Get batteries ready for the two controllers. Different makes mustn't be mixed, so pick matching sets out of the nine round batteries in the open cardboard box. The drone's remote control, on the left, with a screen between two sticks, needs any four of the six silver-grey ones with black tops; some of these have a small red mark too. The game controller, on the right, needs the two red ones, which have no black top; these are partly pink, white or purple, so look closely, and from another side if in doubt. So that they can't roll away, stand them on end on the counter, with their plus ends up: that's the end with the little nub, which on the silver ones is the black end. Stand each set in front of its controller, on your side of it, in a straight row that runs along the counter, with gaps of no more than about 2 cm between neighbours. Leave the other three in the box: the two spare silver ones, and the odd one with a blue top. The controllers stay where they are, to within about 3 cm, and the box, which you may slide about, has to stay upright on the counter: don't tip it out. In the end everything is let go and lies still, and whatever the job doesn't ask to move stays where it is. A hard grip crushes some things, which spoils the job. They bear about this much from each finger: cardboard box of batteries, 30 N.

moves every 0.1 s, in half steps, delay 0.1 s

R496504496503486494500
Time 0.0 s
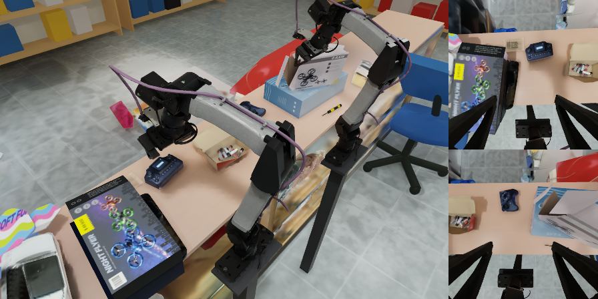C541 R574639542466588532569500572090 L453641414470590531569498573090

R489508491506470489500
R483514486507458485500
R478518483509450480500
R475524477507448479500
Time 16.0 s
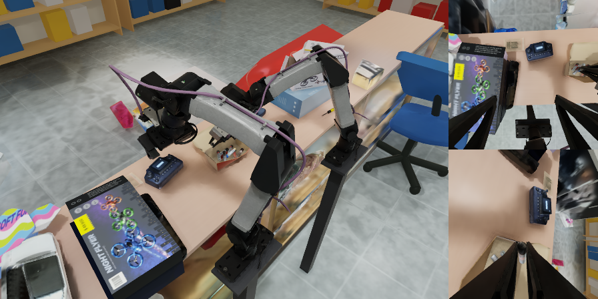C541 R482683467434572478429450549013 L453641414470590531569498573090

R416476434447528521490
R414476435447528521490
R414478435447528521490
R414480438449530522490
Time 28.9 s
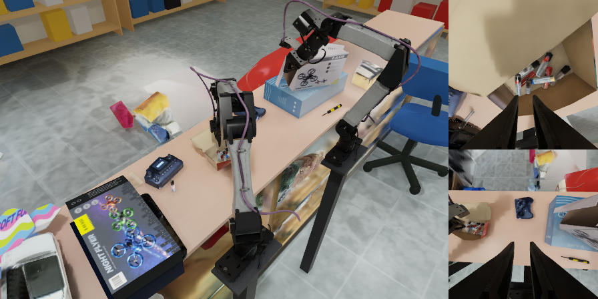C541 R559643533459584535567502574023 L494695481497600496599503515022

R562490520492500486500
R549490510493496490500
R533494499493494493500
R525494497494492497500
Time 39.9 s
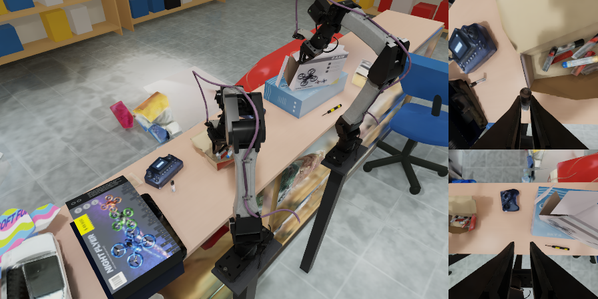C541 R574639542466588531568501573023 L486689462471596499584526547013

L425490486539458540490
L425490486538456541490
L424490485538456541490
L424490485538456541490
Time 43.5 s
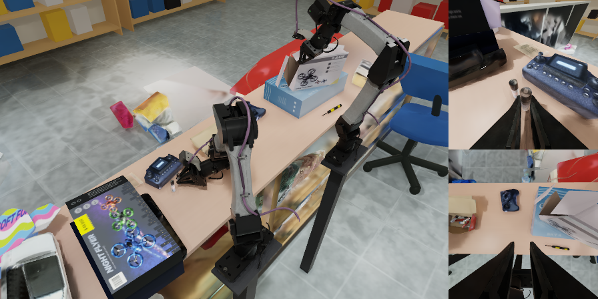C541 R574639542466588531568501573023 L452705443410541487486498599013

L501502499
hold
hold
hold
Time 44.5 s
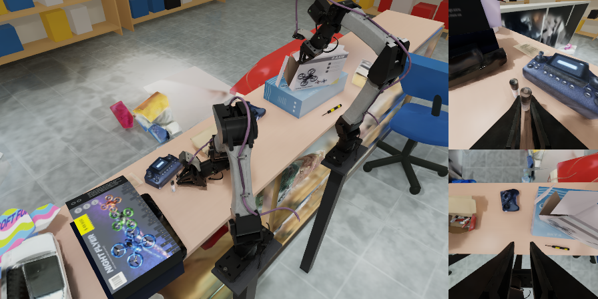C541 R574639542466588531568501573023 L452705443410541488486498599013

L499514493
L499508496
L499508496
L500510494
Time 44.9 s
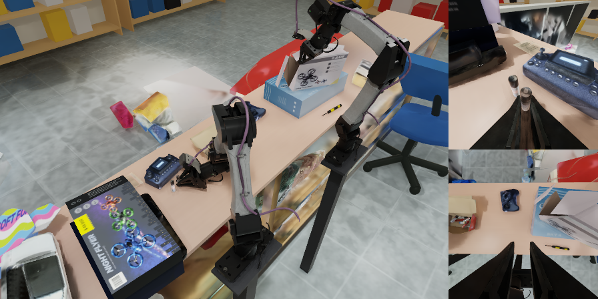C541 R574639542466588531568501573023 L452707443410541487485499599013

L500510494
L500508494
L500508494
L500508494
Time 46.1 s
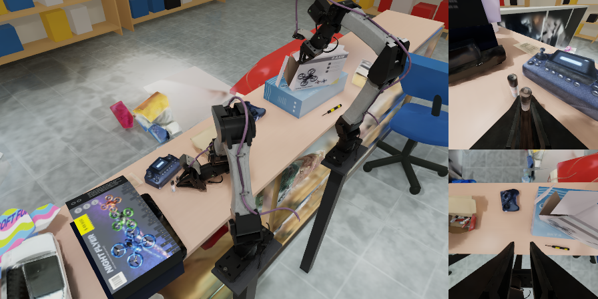C541 R574639542466588531568501573023 L452708443409538487485497599013

L503506497
L503506497
L503506497
L503506497
L500500500500500500490
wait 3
L500500500499500499490
L499500501499502496490
L499500501499502496514
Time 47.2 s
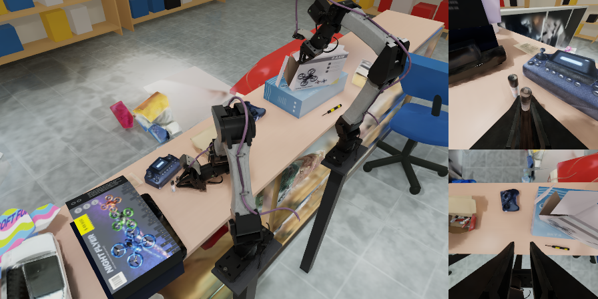C541 R574640542466588531568501573023 L451708443408538487485498599013

L499500501500502497511
L500498500501500499509
L499490507
L498486510506500503500
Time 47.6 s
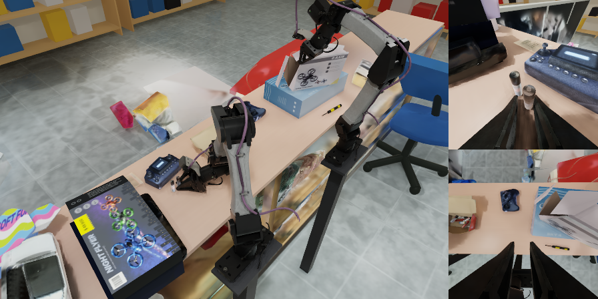C541 R574640542466588531568501573023 L452710441409540487486501599024

L498486510506500503500
L513464513506500503500
L528442517506500503500
L548416526503504500500
L563404530500508497500
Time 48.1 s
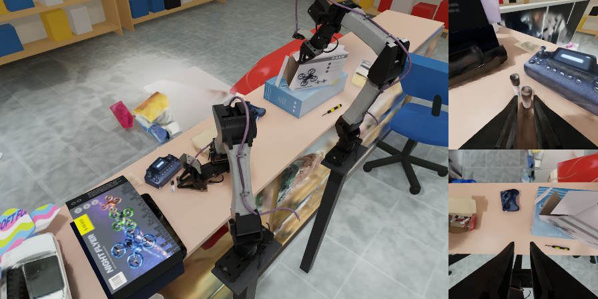C541 R574640542466588531568501573023 L454706443410541487487501599024

L562418523490518487500
L554438512480526480500
L547458508475532474500
L544470516471538470500
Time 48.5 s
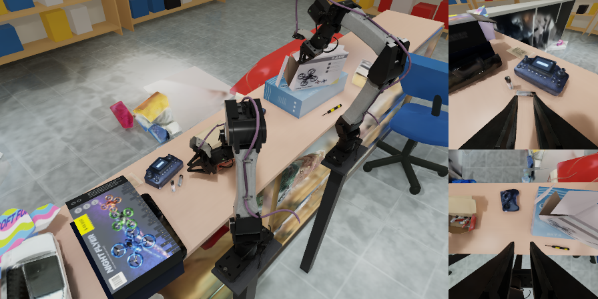C541 R574640542466588531568501573023 L463693449411545497497502600024

L544480522469542469500
L546486530471546467500
L546486536472546469500
L545486543475546469500
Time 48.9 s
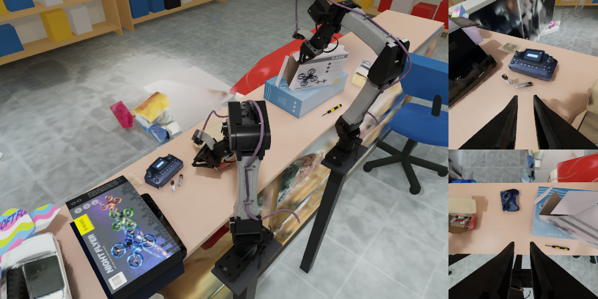C541 R574640542466588531568501573023 L468690452419558505516514598024

L546486547476546467500
L545488546478546466500
L545490546479548467500
L543492541479548467500
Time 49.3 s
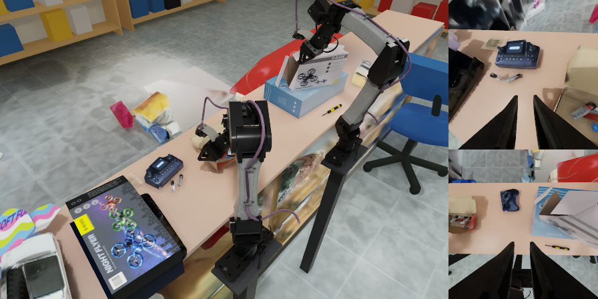C541 R574640542466588531568501573023 L474689458432572513539521590024

L542496543479548467500
L539496543481546466500
L535502541481546466500
L535514539478546466500
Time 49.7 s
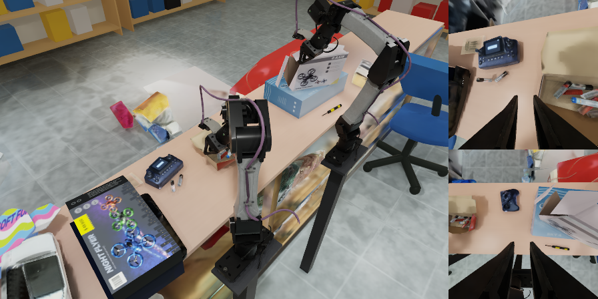C541 R574640542466588531568501573023 L480687464447583519561521577024

L535522533476546467500
L535524533476546467500
L534520531478546466500
L531520531478548466500
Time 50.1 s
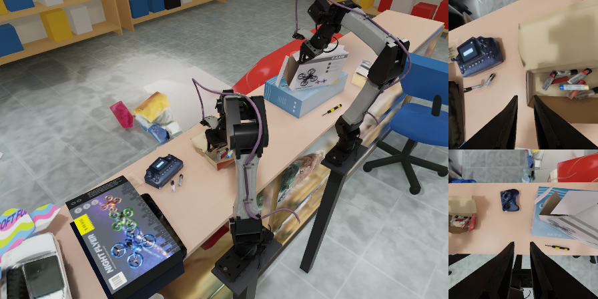C541 R574640542466588531568501573023 L484690469465592518578518560024

L529520527478548466500
L529522522478546466500
L525516514485534473500
L524516510486534474500
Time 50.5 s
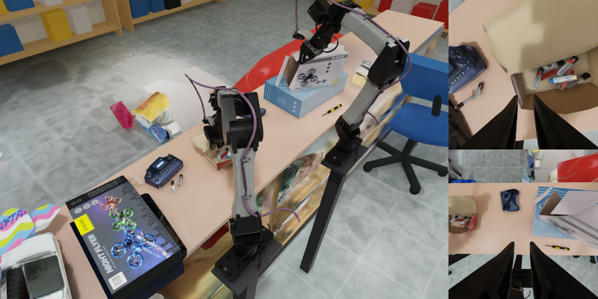C541 R574640542466588531568501573023 L486692473483598513591511541024

L521514507486532474500
L517514511488530476500
L514516511489528477500
L515518507488528479500
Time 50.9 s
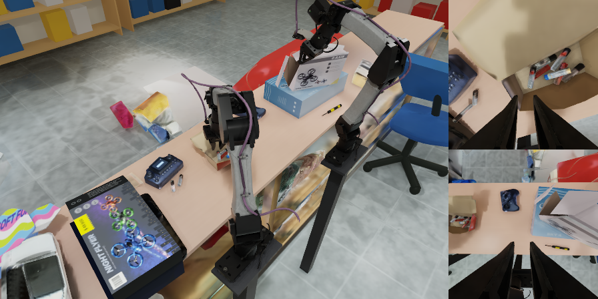C541 R574640542466588531568501573023 L488694474494600508596503527024

L517520506486530477500
L513516504490522482500
L511510500494514486500
L510504499496508490500
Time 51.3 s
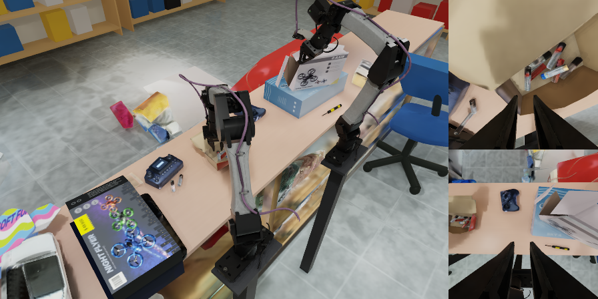C541 R574640542466588531568501573023 L488696475503600502599497516024

L508502503499504493500
L507502507500502494500
L506504506500502494500
L506504506
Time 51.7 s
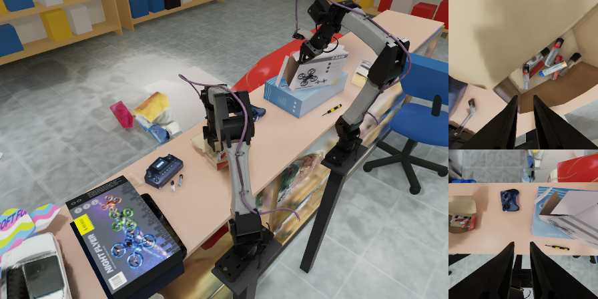C541 R574640542466588531568501573023 L489696475505600501599495514024

L503502503
hold
hold
hold
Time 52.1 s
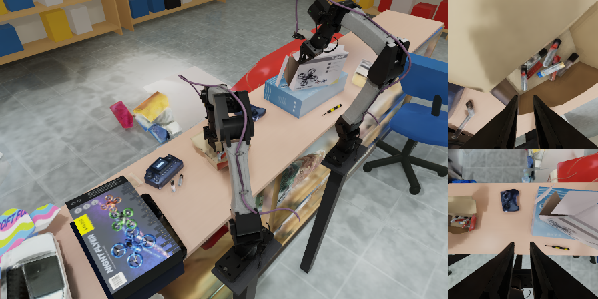C541 R574640542466588531568501573023 L490696475507600501599493513024

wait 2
L499508501
L500516500
L501524501499498501500
L501528501
L501534499
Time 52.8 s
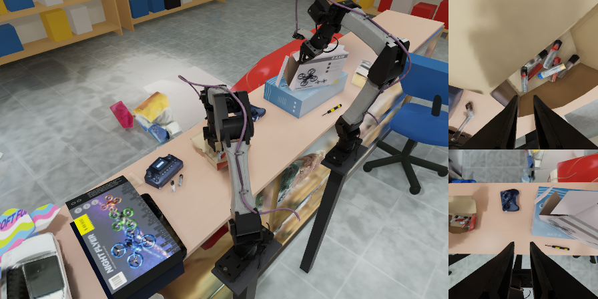C541 R574640542466588531568501573023 L490697476507600501599493513024

L503536497499496501500
L503536494
L503536497
L503534497
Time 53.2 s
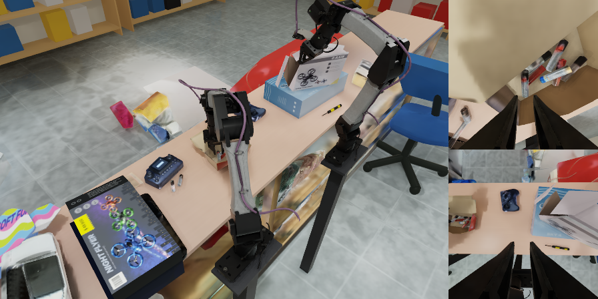C541 R574640542466588531568501573023 L490701475507600501599493513024

L503532497
L504528496
L504528496
L504528496
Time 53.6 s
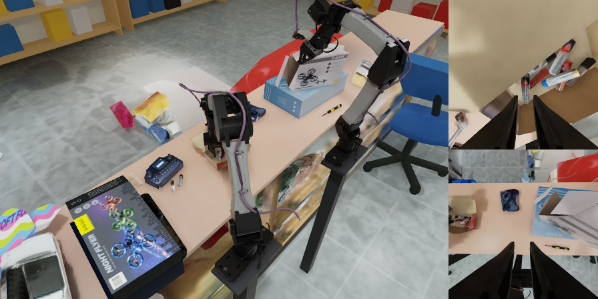C541 R574640542466588531568501573023 L490704476507600501599493514024

L504528496
L504522496
L504518496
L504514496
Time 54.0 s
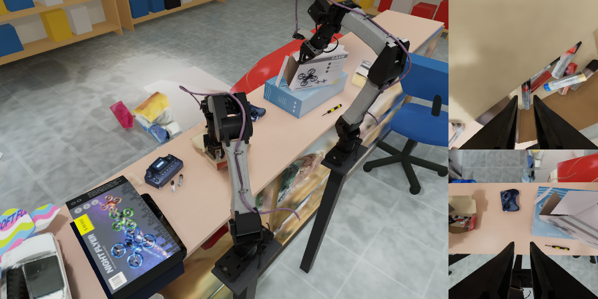C541 R574640542466588531568501573023 L490707476507600501599493514024

L504512493
L504512493
L504512493
L504510493
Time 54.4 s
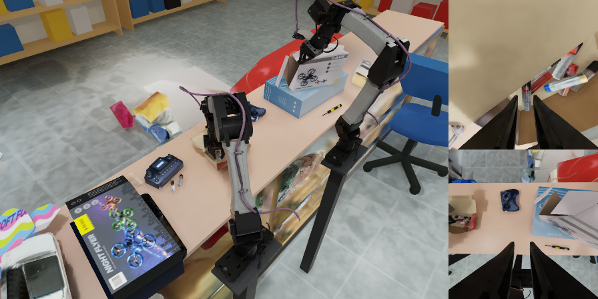C541 R574640542466588531568501573023 L490707476507600501599493514024

L501506496
hold
hold
L500500500499500501483
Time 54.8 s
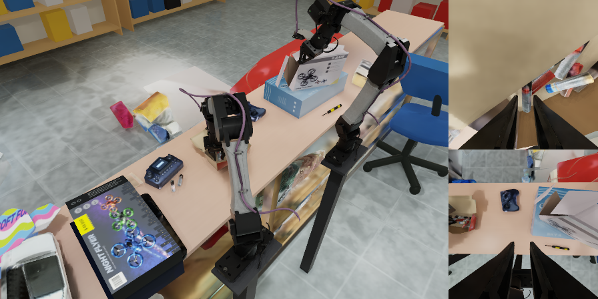C541 R574640542466588531568501573023 L490708475507600501599493516024

L500500500499500501483
L499500499499500501493
L499500499499500501495
L499500499499500501495
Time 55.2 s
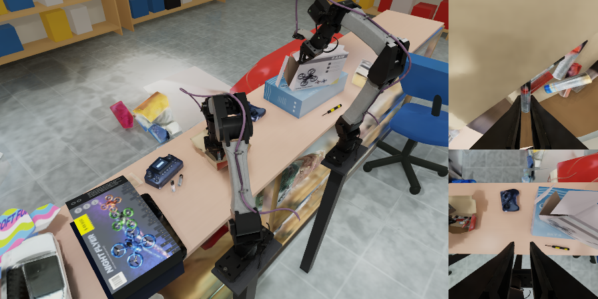C541 R574640542466588531568501573023 L490708475507600501599493516013

L497500500499500501495
L499490499
L497478500
L497462500
L499448504
L499434504
L500424503
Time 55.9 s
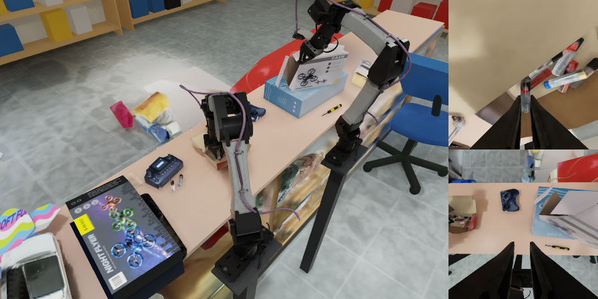C541 R574640542466588531568501573023 L490705475506600499599495516013

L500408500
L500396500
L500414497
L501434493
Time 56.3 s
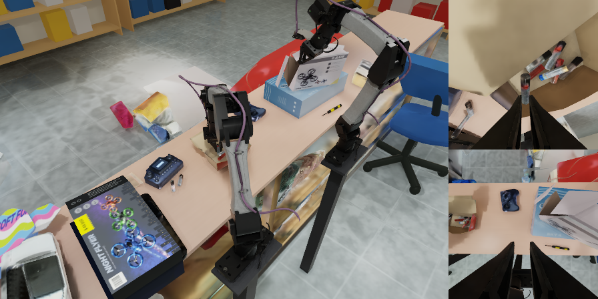C541 R574640542466588531568501573023 L489697476506600498599495516008

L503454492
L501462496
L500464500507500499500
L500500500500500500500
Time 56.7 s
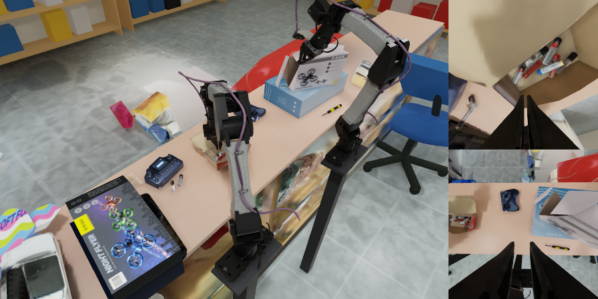C541 R574640542466588531568501573023 L490694475506600496599494516004

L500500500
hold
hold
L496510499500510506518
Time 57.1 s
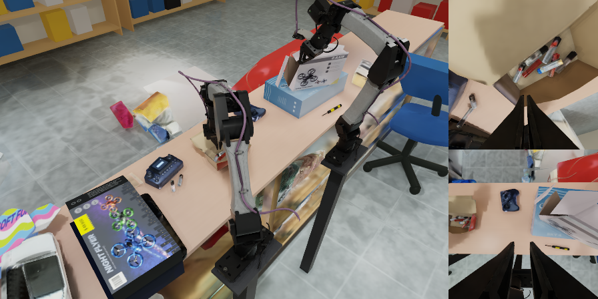C541 R574640542466588531568501573023 L490694474506600496599494516004

L494518497500522511518
L494524494501534516509
L494528494501542518500
L494522500503546520500
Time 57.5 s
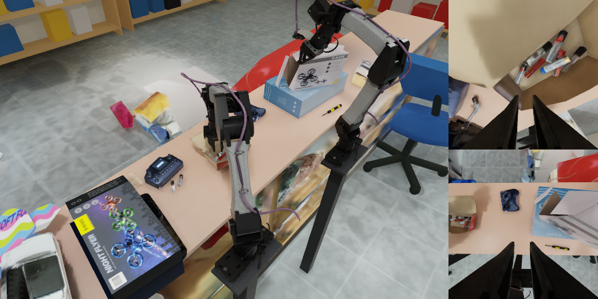C541 R574640542466588531568501573023 L489697473501600494600499508022

L490514507507546521500
L487514510507546521500
L489514508507544521500
L487516510507542521500
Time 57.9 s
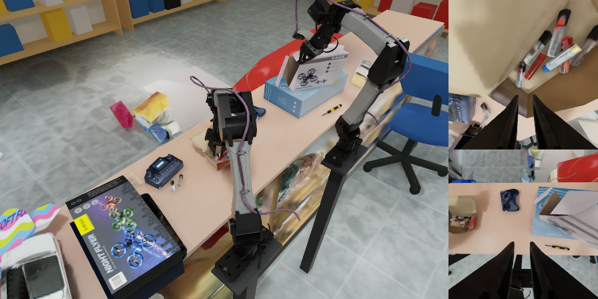C541 R574640542466588531568501573023 L488701472491599494599508487022

L489516511507542521500
L489516514505536517500
L489516514506530514500
L489516514507520510500
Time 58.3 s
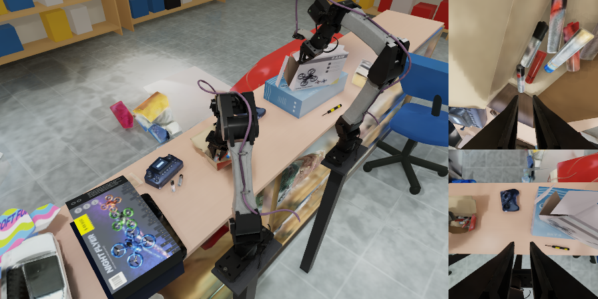C541 R574640542466588531568501573023 L487704472483598497594516470022

L490520510504514507500
L493518510504508504500
L494520508503506503500
L496522504
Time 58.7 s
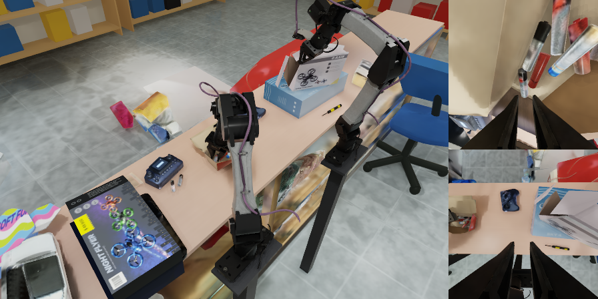C541 R574640542466588531568501573023 L486706473479598499592519465022

L496528501
L496532499
L496536496
L497534494
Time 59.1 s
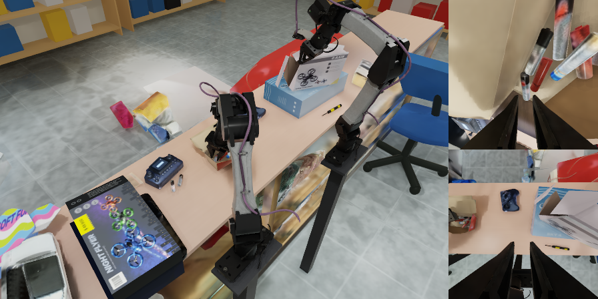C541 R574640542466588531568501573023 L486707474479598501591520464022

L499532493
L500528494
L499526493
L499526493
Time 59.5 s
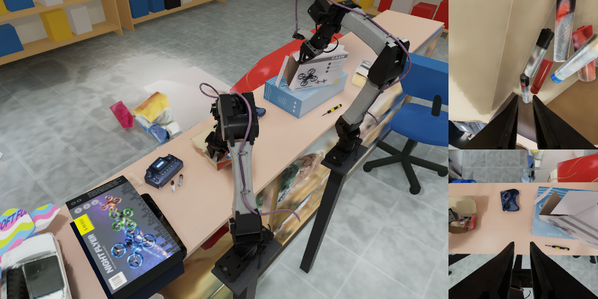C541 R574640542466588531568501573023 L486707474479598502591520464022

L499526493
L500524492
L500514494
L499506499
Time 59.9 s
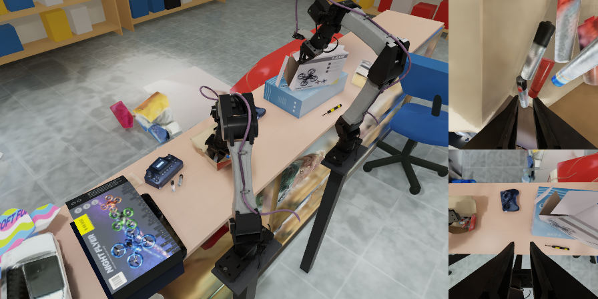C541 R574640542466588531568501573023 L486710474479598500591520463022

L499506499500500500485
L499506499500500500485
L500504500500500500494
L501504499500500500495
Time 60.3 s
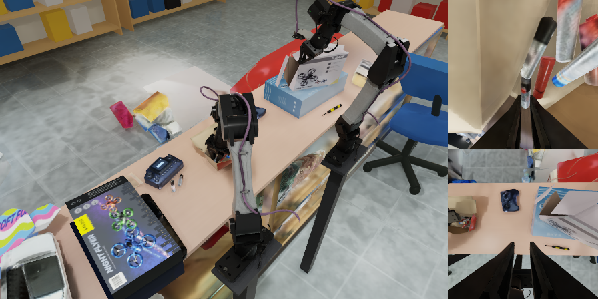C541 R574640542466588531568501573023 L486710474479598500590520462013

L500504497500500500495
L500504497500500500495
L503492497
L504480496
L507462496
L507446496
L506422497
L506398500
L504374510508498500490
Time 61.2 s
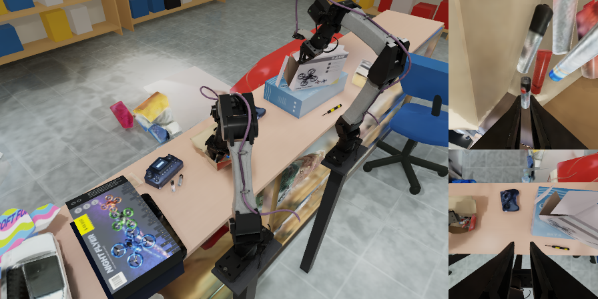C541 R574640542466588531568501573023 L486709472479598497591518461013

L504360510510498502490
L504388504508498500490
L506422497
L506450492
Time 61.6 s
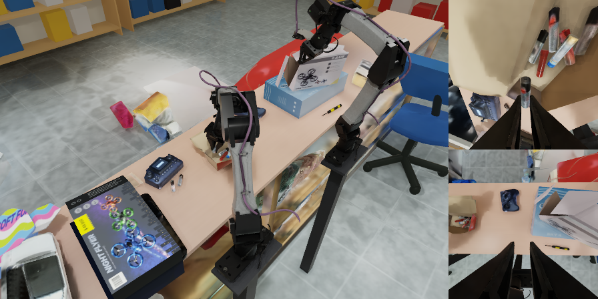C541 R574640542466589531568501573023 L485696474479598499590519462013

L506460494
L504460501506498500490
L504458504508498500490
L504460507508498500490
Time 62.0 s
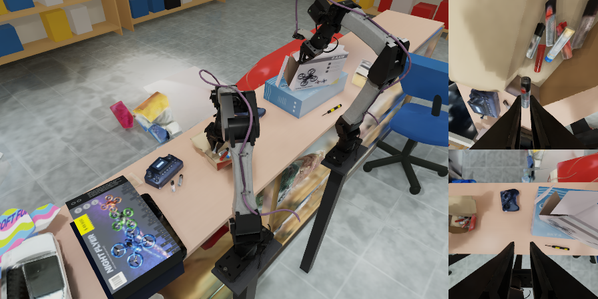C541 R574640542466589531568501573023 L486695472479598497591518462013

L503466509508498500490
L504482507
L504498501
L503506497
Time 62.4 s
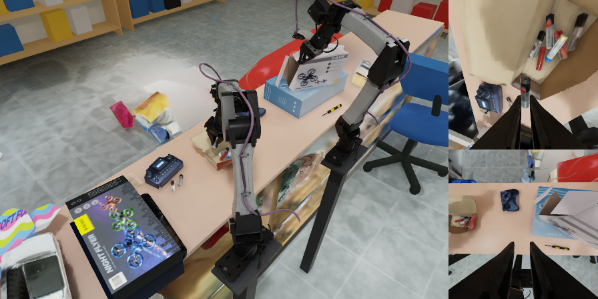C541 R574640542466589531568501573023 L486689473479598501591520463013

L501508499
L500508500
L500506500
L500506500
L500506500
L500506500
L500506500
L500506500
L500506500
L500506500
L500506500
L499506499
L499506499
L500506497
L497494477497498500490
L496480459499496499490
L492480438499480496490
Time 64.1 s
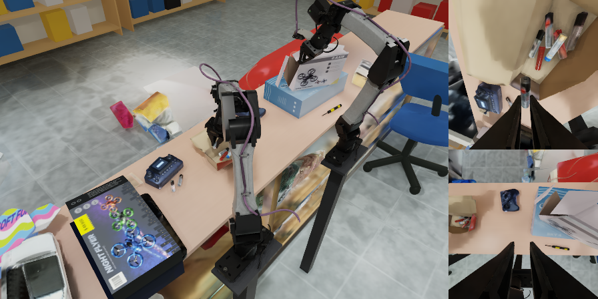C541 R574640542466589531568501573023 L486691472479598499591519463013

L489470426503466492490
L484472418506456492490
L485486411504452490490
L492490432503464492490
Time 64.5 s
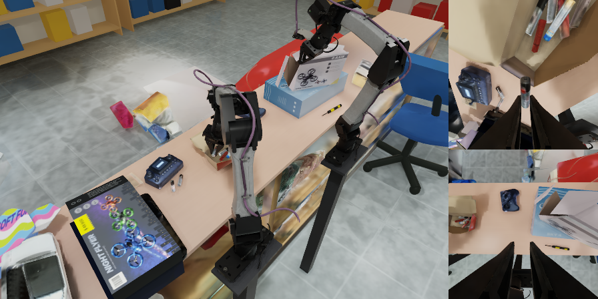C541 R574640542466589531568501573023 L485690460483598494596515476013

L494498439504464493490
L492502438507462493490
L492504438506466494490
L489506438507464493490
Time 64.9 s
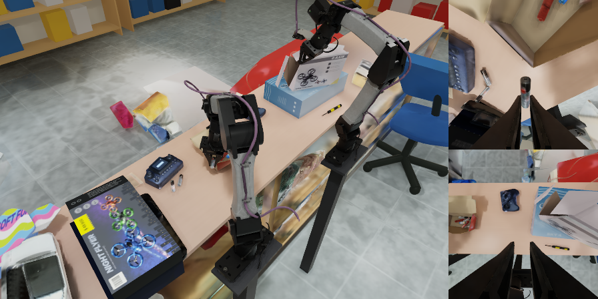C541 R574640542466589531568501573023 L484693448489599489599511494013

L489510443509462494490
L492512446509466494490
L491516445506464494490
L491522448507462493490
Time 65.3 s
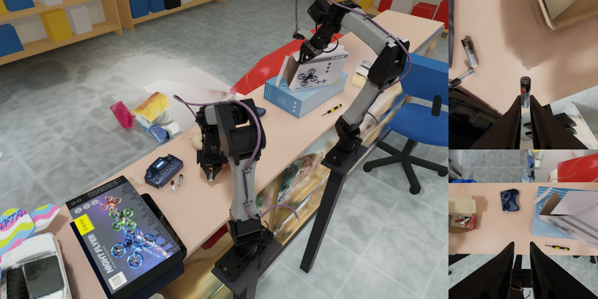C541 R574640542466589531568501573023 L483697437495599486599507512013

L492518457507468496490
L492520463507468496490
L493518476509470497490
L493518476507470496490
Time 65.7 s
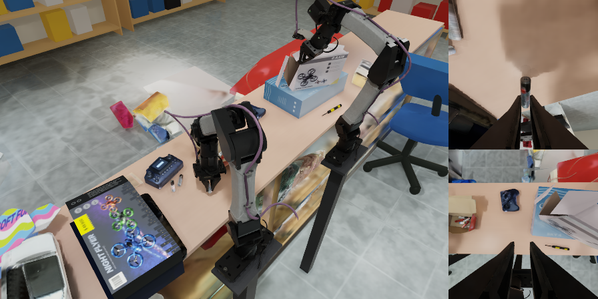C541 R574640542466589531568501573023 L482702428500599485596504528013

L495512483507476496490
L497510491507480499490
L497510497507484499490
L497510497506484500490
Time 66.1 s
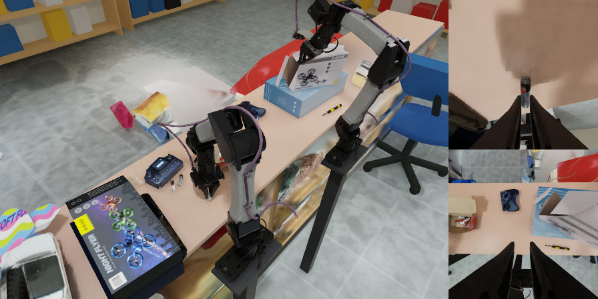C541 R574640542466589531568501573023 L482706425505599486592501539013

L496510496504486499490
L496512496504486499490
L499514493503486497490
L499516493500488497490
